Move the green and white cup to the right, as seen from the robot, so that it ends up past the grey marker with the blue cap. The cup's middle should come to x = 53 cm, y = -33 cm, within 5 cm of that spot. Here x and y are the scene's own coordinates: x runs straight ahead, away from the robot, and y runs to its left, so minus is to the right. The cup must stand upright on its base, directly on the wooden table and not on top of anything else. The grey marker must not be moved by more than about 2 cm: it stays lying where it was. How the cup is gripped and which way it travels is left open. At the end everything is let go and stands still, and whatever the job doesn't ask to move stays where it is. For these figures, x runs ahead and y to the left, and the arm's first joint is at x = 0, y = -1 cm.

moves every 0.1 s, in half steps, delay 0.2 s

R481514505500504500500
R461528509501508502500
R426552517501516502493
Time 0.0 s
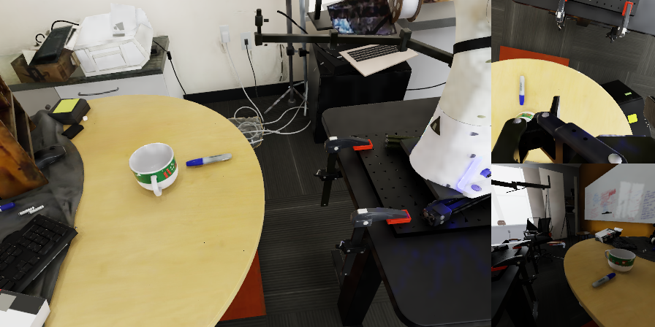C543 R509530371510599504526501403089e622463381

R401570526501524502493
R375590536501530502491
R357602539501534502500
R347606539501536502494
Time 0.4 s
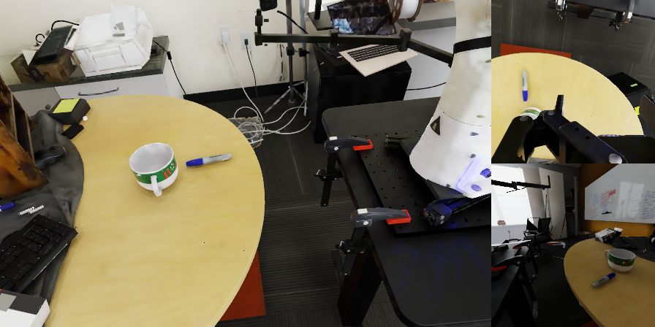C543 R500537373508600503519501402081e614461380

R341606539500536500500
R338606538500536500494
R338608536500536500500
R337612534499538502494
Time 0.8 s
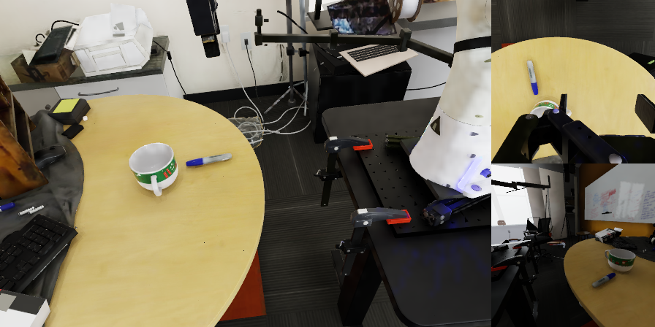C543 R480554379506600502502502400075e593458378

R338614531499538502500
R341618533499538502494
R343620532497538503500
R345624532497538503493
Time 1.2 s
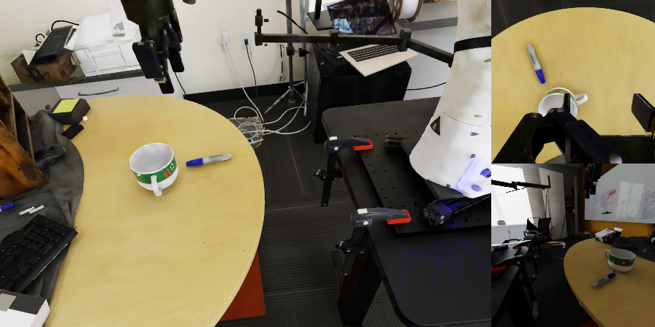C543 R458571384504600502485502401068e568462378

R347630531497536503500
R352636530499536504494
R356642528499536504500
R374638524499534504493
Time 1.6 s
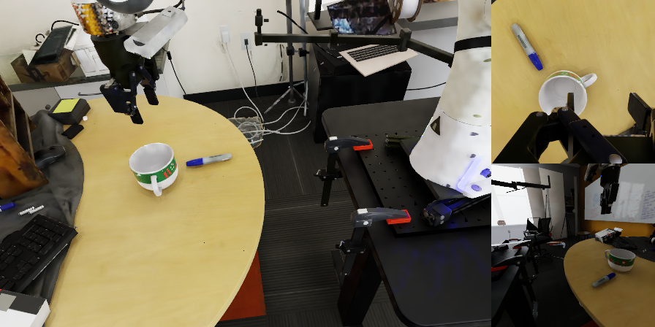C543 R439590388503600501467501405062e546474378

R390632521499530504500
R415612516499522502500
R433594513499514502500
R450566508499508502500
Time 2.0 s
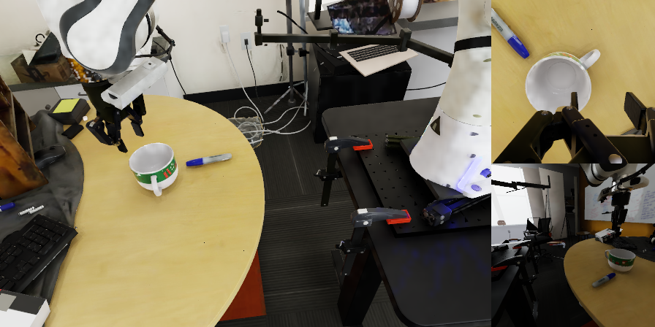C543 R424611392501600501453501411055e530489379

R464546506
R474526503
R480514502
R482504501
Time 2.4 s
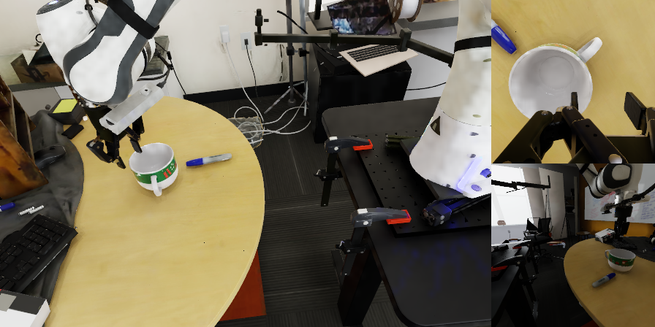C543 R419623393501600501451502413055e523499379

R484500502
R486498502
R488498501
R490500501
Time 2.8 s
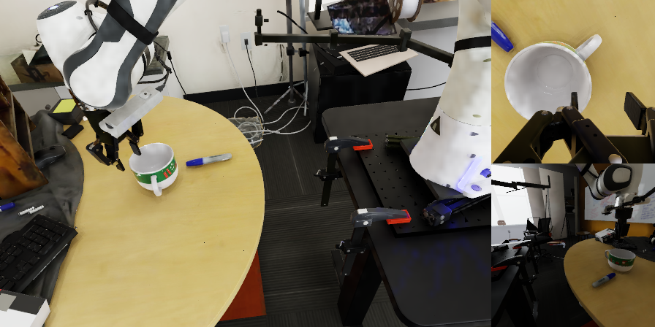C543 R418624393501600501451502413055e522501379

R492500502
R494502502
hold
hold
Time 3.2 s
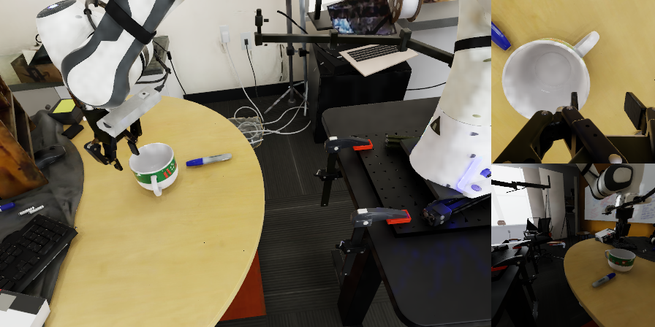C543 R417624393500600500450500414055e522501379

hold
hold
R504498499
R504498499
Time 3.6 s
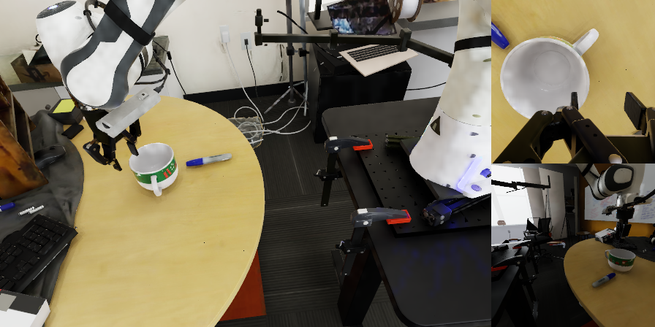C543 R416624393500600500449500414055e521502380

R504498499
R504498499
R504498499
R504498499
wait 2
R504516505
R507536509
R507564510
R505588509
R496592507
R489588505
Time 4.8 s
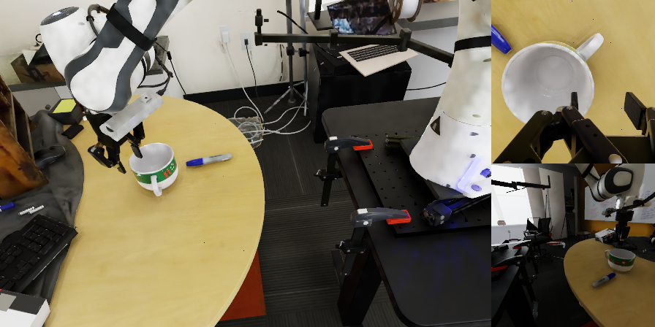C543 R418628394502600500449501414055e520504380

R485568504
R482550503498498507500
R482532503498498507460
R482520503498498507460
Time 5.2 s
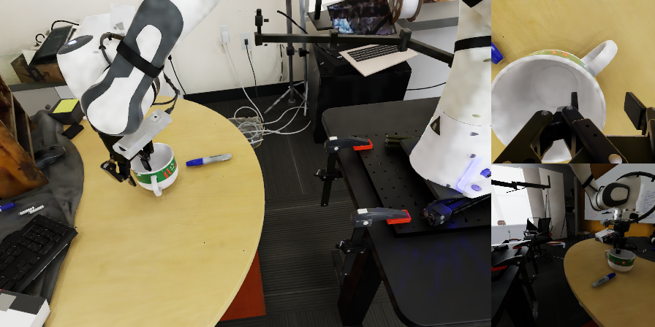C543 R420640394503600501449502414055e518510380

R484512501497498505460
R485510500497498505460
R485508500497496505468
R487508499499496504478
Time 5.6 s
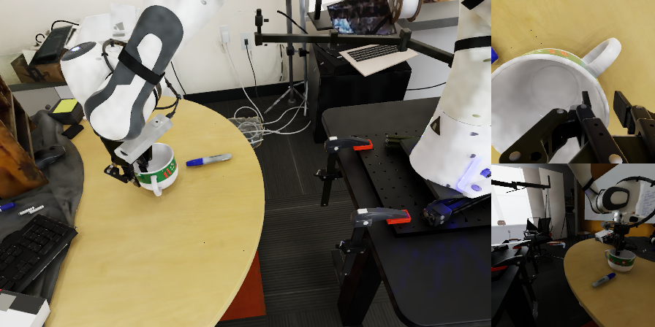C543 R419643394502600501448502414027e517512380

R489508499499496504488
R491508498499498504491
R492498500499498504491
R494488500499498502491
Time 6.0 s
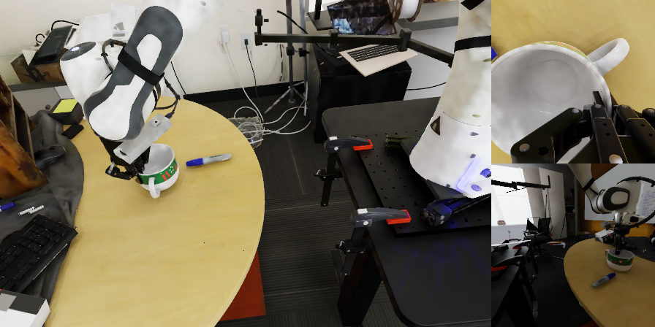C543 R418643394502600501449501414009e517513380

R499470504
R502452508
R508440514
R516430520
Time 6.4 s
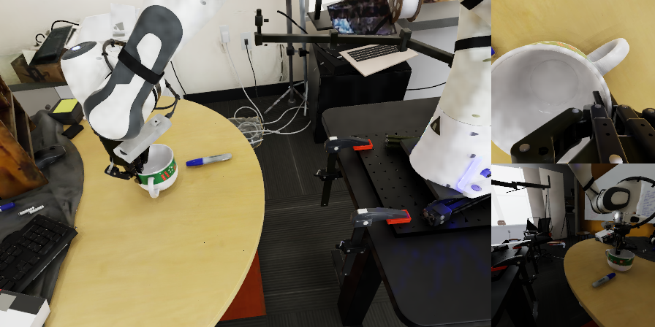C543 R418642395501600500449500414009e517512381

R523434521
R533444520
R534456511
R532464503
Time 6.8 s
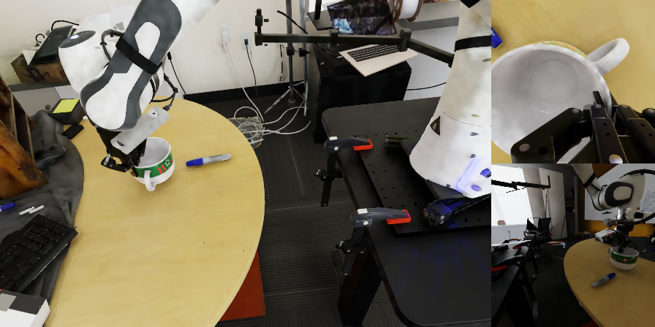C543 R416638397499600500449499414009e518511382

R529468498
R526468497
R524466497
R524466497
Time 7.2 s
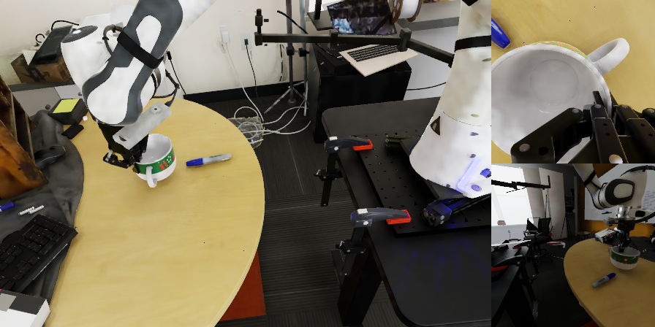C543 R417637399499600500449500414009e518509382

R522468498
R518476497
R514486498
R508496498
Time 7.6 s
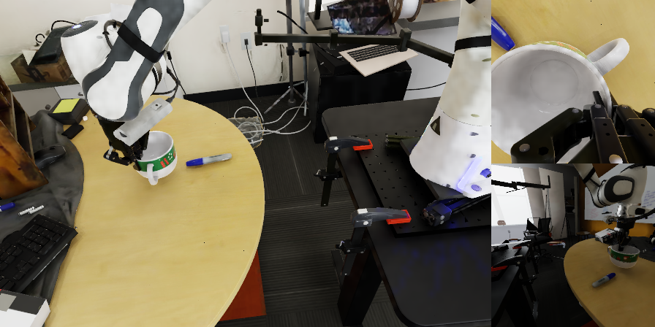C543 R419634399499600500449499414009e520506382

hold
R498506501
R495504504
R493504504
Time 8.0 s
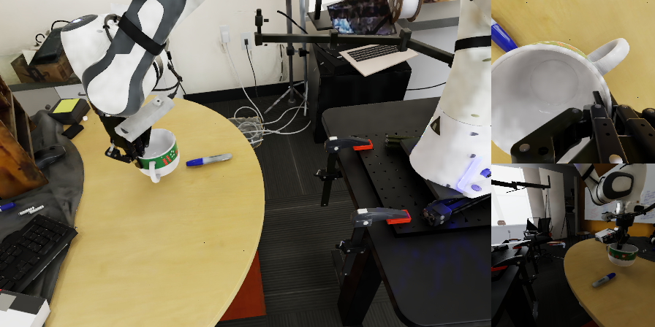C543 R421632398501600499449500414009e521504382

R493502506
R493502506
R493502504
R493502504
R492504502
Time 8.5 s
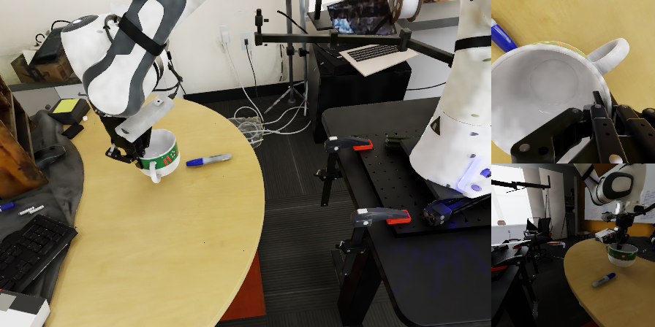C543 R421632398501600499449500414009e521504382

R494504502
R494504502
R496504501
R496504501
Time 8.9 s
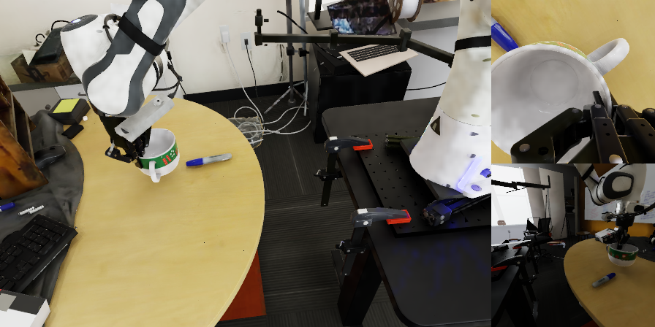C543 R421632398500600500449500414009e521504382

R498504501
hold
hold
hold
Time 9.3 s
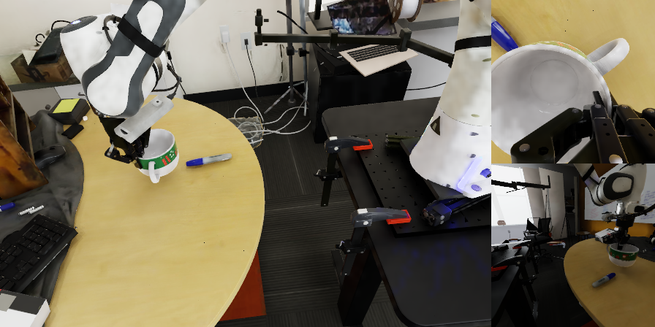C543 R420633398500600500450500414009e520504382

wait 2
R515496515500494500491
R527494528500488500491
R550492552500476500491
R574488570500466500491
R597484591499458502491
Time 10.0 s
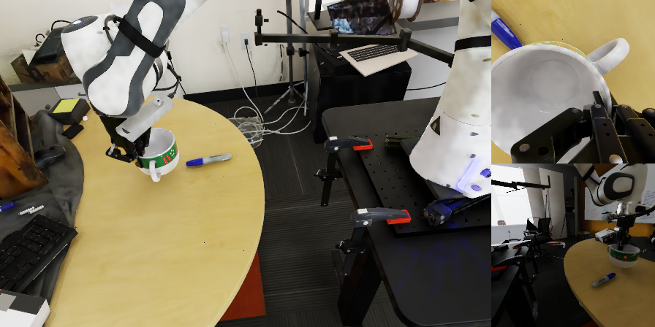C543 R421633400501600501452501412009e521504383

R612478601497452503491
R620480599495448504491
R622482594495446504491
R614492578495450505491
